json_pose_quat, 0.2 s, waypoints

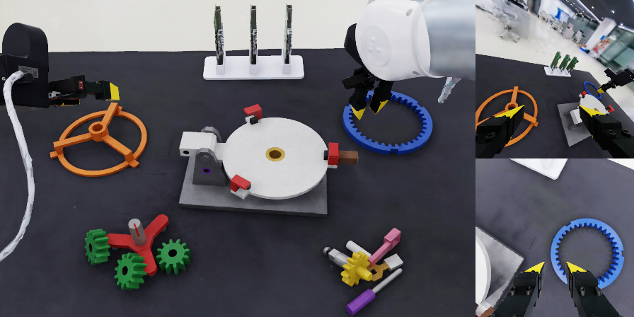R 761 -232 82, 5 6 -100, 40 -92 -3, 32. L 708 240 193, 55 -53 -65, -36 -85 39, 85. Camera 128 17 686, 66 0 -75, -4 -100 -3
{"right": {"position": [0.761, -0.232, 0.082], "rotation": [0.023, -0.979, -0.201, -0.029], "gripper": 0.032}, "left": {"position": [0.708, 0.240, 0.193], "rotation": [0.256, 0.901, -0.107, 0.334], "gripper": 0.085}}

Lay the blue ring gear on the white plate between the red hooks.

{"right": {"position": [0.767, -0.226, 0.075], "rotation": [0.012, -0.978, -0.207, -0.018]}}
